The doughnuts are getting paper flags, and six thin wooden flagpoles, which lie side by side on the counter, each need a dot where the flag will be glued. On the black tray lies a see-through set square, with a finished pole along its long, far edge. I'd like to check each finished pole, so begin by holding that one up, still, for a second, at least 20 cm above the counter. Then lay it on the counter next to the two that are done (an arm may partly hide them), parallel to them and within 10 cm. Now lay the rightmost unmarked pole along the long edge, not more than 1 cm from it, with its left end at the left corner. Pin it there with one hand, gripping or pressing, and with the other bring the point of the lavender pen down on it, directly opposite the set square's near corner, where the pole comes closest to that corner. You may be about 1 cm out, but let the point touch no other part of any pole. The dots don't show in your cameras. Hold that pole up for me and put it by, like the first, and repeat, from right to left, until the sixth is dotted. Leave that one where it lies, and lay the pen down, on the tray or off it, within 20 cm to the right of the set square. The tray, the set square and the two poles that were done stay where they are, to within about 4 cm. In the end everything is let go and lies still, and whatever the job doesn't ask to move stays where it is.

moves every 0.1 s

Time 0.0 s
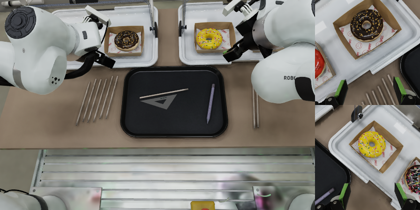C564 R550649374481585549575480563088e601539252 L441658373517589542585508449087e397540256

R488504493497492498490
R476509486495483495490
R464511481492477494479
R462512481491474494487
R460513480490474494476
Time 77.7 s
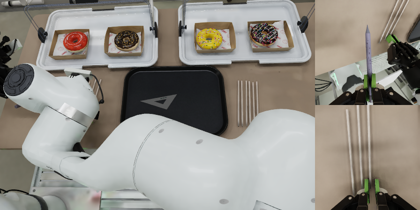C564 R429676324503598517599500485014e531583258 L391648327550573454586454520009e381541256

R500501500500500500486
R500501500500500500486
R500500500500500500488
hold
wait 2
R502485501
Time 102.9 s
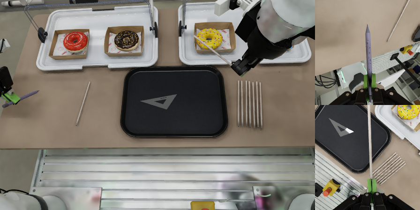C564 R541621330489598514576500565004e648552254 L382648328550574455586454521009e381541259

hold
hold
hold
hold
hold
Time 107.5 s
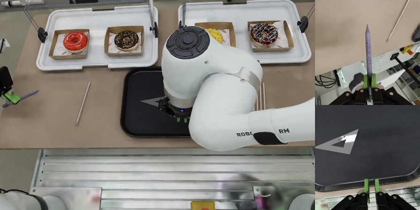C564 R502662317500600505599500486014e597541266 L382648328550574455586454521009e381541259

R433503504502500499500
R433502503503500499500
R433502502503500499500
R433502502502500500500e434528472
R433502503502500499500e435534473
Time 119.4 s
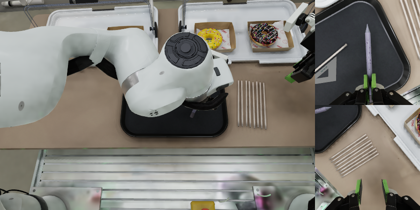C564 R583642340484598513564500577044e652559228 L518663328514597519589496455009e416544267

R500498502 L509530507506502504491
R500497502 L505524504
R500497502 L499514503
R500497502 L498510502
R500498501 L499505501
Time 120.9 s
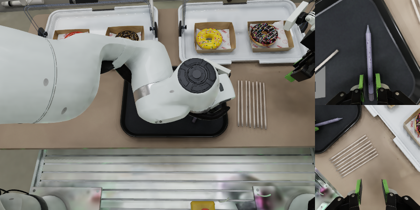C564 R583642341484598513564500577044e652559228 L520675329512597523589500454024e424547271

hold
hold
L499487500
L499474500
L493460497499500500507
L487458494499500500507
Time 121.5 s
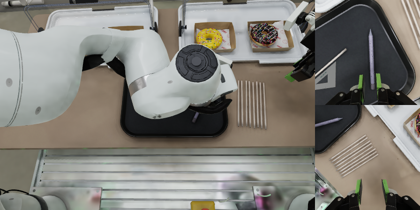C564 R583642341484598513564500577044e652559228 L518662329512596524589500455028e418544267

L482461492499500500514
L480464492500500500508
L484473493499501500510
L487480494
L494493497
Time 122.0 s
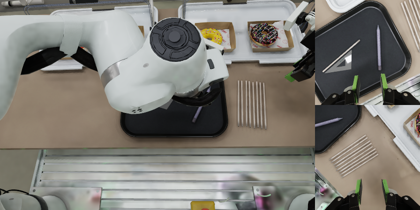C564 R583642341484598513564500577044e652559228 L510647326512597523589500455043e405540259

L498499499
L501502499
hold
hold
hold
hold
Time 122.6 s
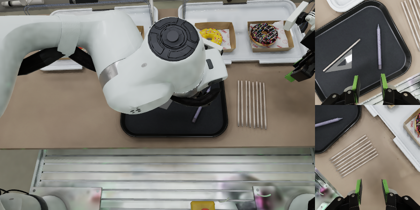C564 R583642341484598513564500577044e652559228 L510647326512597523589500454043e404540259

hold
hold
hold
hold
hold
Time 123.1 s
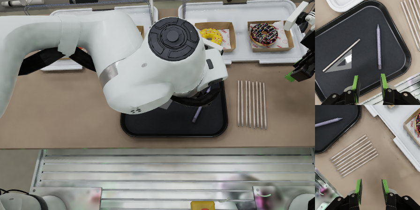C564 R583642341484598513564500577044e652559228 L510647326512597523589500454043e404540259

hold
hold
hold
hold
hold
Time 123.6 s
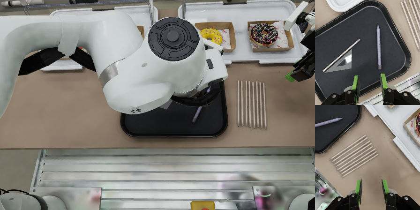C564 R583642341484598513564500577044e652559228 L510647326512597523589500454043e404540259

done
